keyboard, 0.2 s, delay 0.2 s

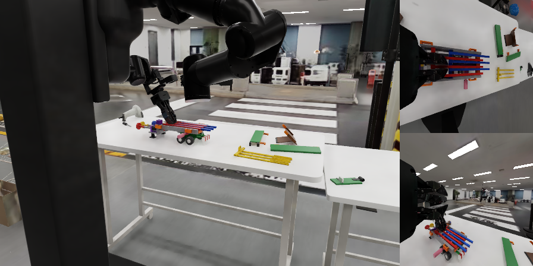R -23 103 1179, -5 7 100, 4 100 -7, 26. L -134 325 1357, 45 87 -23, -46 0 -89, 10. Camera 412, 0 27 96, 100 0 0

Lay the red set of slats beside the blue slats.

L> f2 x10
